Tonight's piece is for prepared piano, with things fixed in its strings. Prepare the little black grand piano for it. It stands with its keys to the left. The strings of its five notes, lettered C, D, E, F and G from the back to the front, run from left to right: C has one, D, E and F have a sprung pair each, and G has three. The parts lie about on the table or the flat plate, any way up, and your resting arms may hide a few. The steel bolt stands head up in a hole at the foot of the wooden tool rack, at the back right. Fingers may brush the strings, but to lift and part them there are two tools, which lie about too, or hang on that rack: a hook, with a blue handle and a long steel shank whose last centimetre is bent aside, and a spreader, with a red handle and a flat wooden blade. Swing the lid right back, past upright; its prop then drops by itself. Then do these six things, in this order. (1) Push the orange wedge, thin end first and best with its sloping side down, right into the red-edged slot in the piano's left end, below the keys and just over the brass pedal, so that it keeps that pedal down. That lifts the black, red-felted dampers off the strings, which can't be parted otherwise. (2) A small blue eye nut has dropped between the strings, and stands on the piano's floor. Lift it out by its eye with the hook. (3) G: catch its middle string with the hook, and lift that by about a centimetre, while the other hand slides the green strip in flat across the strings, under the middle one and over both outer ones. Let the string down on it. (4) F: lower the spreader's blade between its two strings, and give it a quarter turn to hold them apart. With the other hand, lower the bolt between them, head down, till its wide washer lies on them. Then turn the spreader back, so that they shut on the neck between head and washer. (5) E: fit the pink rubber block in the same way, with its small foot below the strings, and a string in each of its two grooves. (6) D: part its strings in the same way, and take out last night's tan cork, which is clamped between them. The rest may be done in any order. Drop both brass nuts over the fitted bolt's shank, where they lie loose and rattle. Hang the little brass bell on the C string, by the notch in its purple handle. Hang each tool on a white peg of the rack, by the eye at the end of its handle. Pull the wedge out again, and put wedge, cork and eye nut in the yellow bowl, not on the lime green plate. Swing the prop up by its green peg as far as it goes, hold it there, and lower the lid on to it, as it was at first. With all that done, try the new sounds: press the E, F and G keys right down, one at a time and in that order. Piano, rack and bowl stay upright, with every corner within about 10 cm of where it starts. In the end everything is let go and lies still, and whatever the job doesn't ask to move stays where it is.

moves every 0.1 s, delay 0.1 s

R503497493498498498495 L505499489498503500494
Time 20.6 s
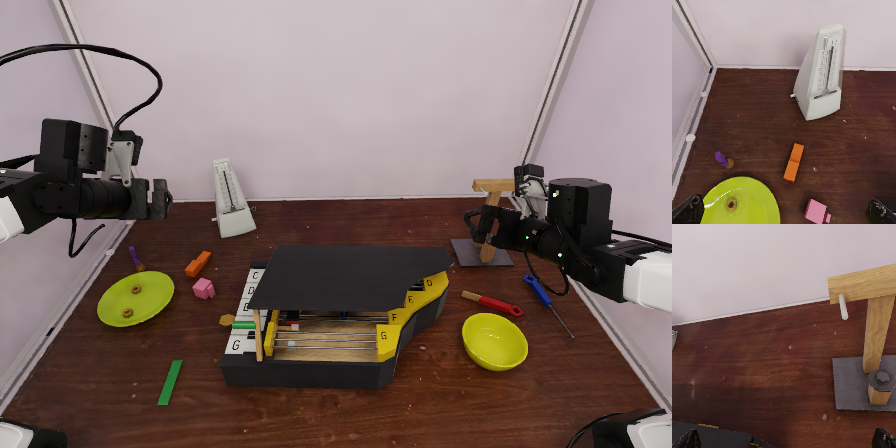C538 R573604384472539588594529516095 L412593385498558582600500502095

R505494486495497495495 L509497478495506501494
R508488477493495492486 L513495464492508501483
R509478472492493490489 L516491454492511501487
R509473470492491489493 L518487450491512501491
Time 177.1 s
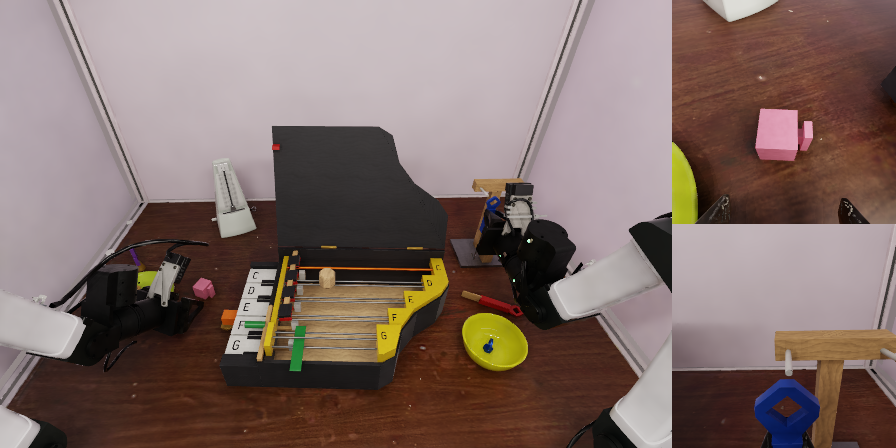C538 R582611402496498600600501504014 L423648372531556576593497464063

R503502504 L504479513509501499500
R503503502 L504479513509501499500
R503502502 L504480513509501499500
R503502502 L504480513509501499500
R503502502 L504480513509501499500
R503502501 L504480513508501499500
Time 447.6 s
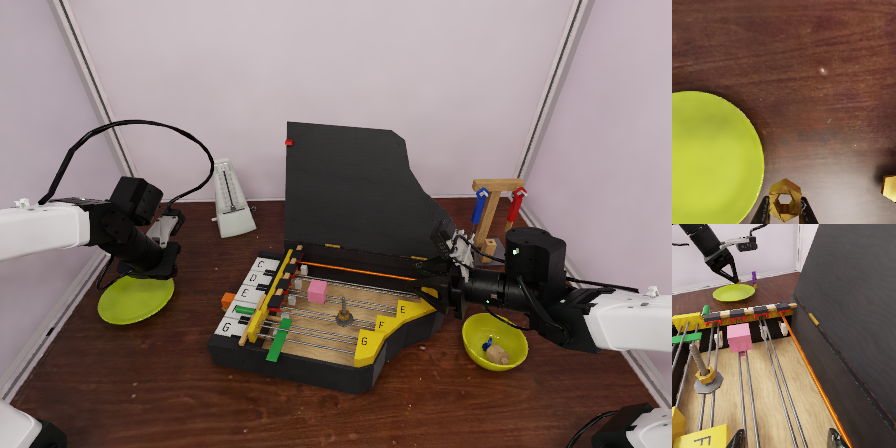C538 R534614357414526544546500589045 L419633376505590544599499489017

L537484480501507500490
L537481482502507500490
L537478485504507499490
L537476487505507499490
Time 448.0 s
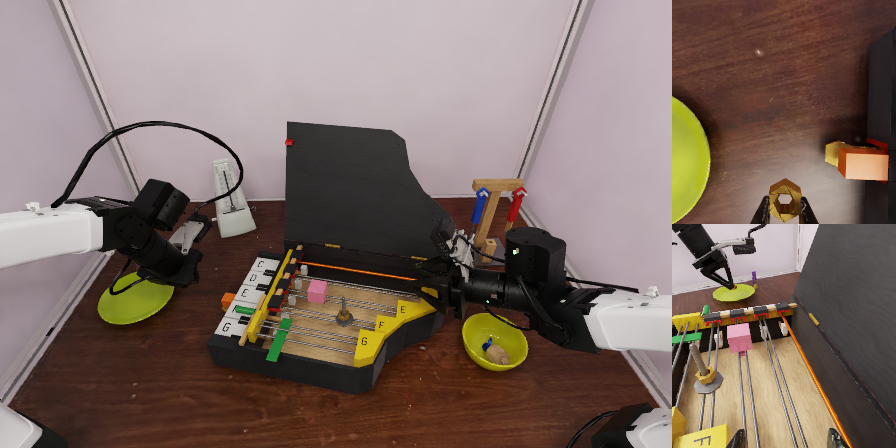C538 R534614357414526544546500589045 L432631370511591541597499476017

L537475486505507499490
L537475487505507499490
L537475487505507499490
L537477487504507499490
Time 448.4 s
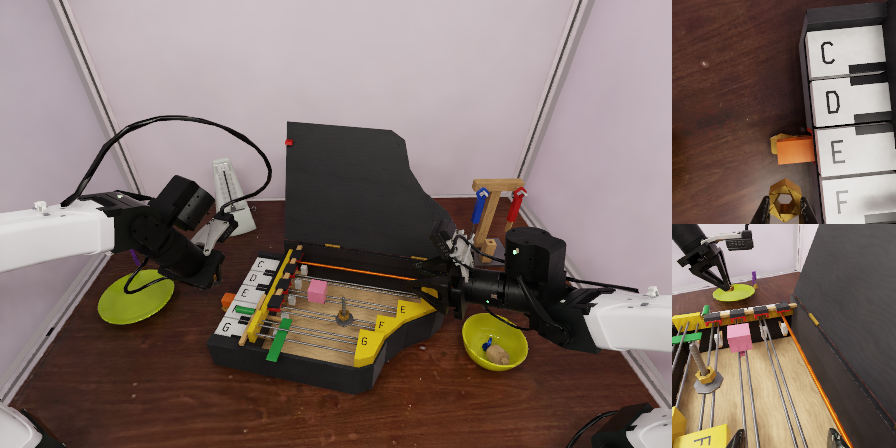C538 R534614357414526544546500589045 L446625365518589541593498463017

L537479487503507499490
L537481488503507500490
L537485488502507501490
L537487487502507501490
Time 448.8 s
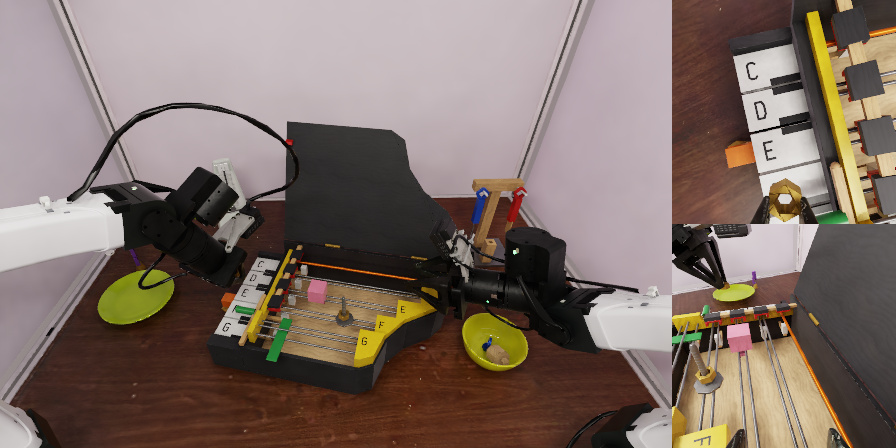C538 R534614357414526544546500589045 L461619361526588540587497450017

L537486487502507501490
L538485487503507500490
L538484487503507500490
L538484487503507500490
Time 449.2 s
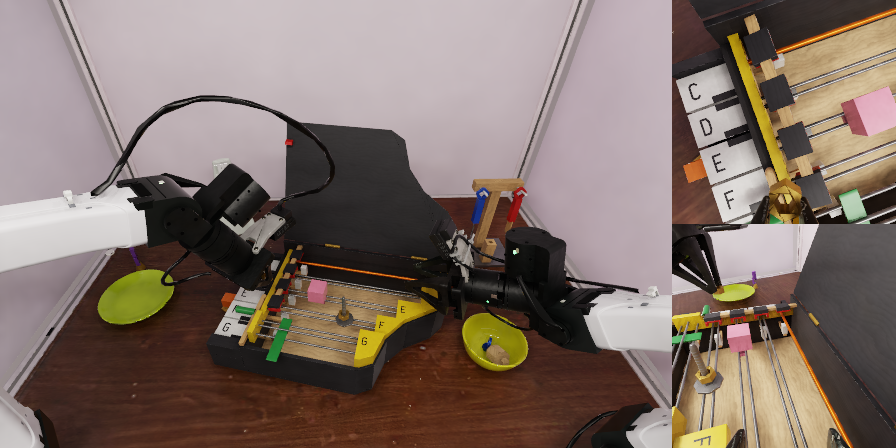C538 R534614357414526544546500589045 L473615357530588537581497441017

L538484487502508500490
L538484488502508500490
L538485487502509500490
L525490490502506500490
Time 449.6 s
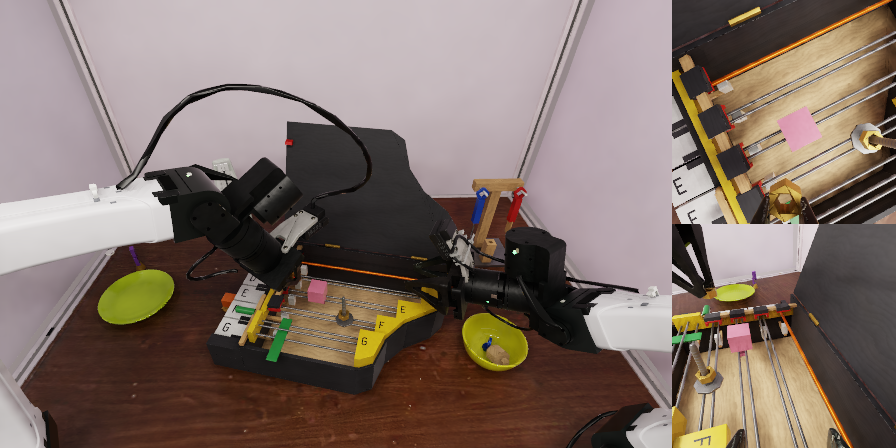C538 R534614357414526544546500589045 L488610353536587534573497432017

L525490489502506501490
L527489488502507501490
L533486488502509500490
L528489489502508500490
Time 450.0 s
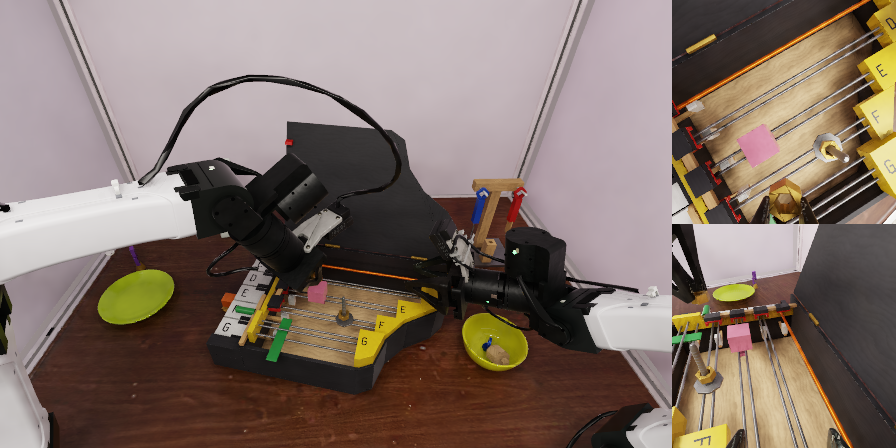C538 R534614357414526544546500589045 L496607350538586533569497427017

L522495490502507501490
L518498491501506501490
L518499492501506500490
L517499492501505500490
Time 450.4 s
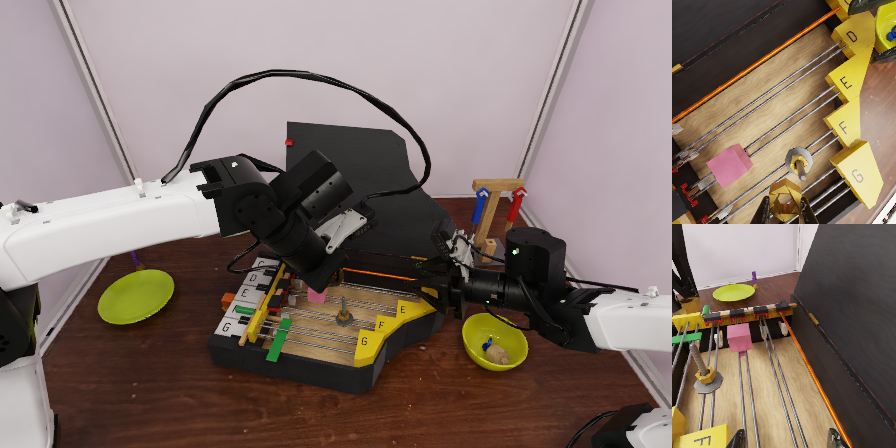C538 R534614357414526544546500589045 L502607348540586531564498423017

L514498493501504500490
L512497494502504499490
L508500496502503499490
L504503497
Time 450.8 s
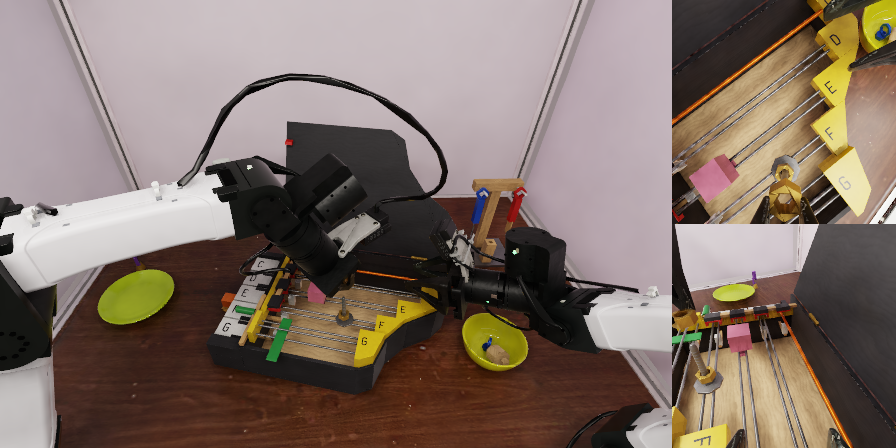C538 R534614357414526544546500589045 L506607347540587530561499421017

L503506498
L503508498
L503507498
L504503499
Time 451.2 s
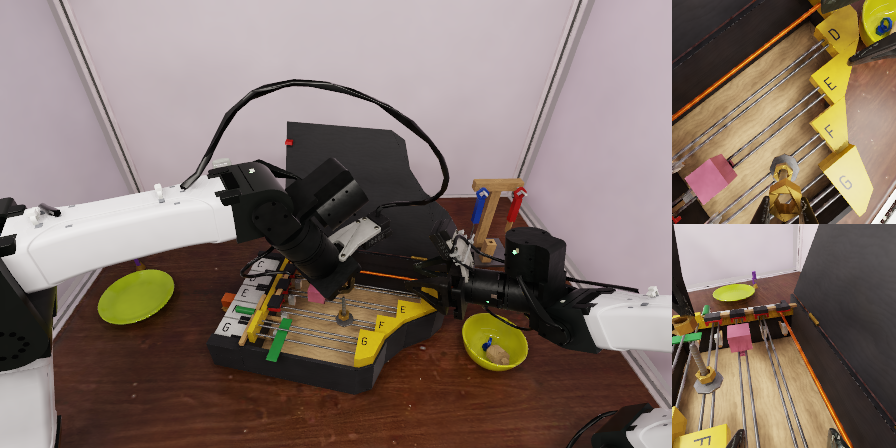C538 R534614357414526544546500589045 L505610346539587529560499420017

L505499499501500497490
L505499499501500497490
L504499499
L504499499
L504499499
L504499499
L504499499
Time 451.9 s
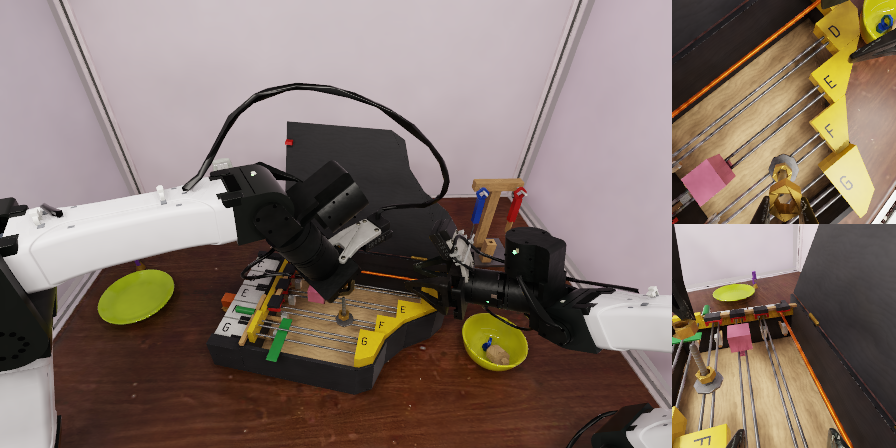C538 R534614357414526544546500589045 L506610346540587529560499420017

L503499499
L502499499
L501497500
L500495501
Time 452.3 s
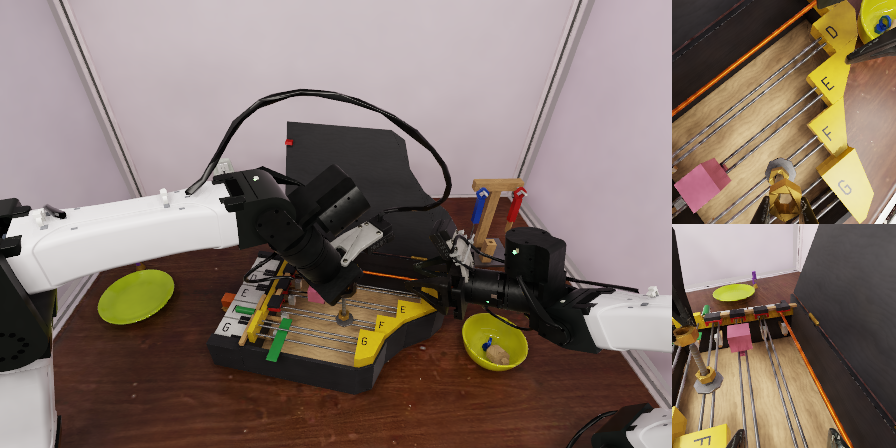C538 R534614357414526544546500589045 L507611346541587529560499420017

L499495500
L499495500
L498495500
L498495500
L497496501500499501490
L495497503498499503490
L493498503496499507490
L491500503493499510490
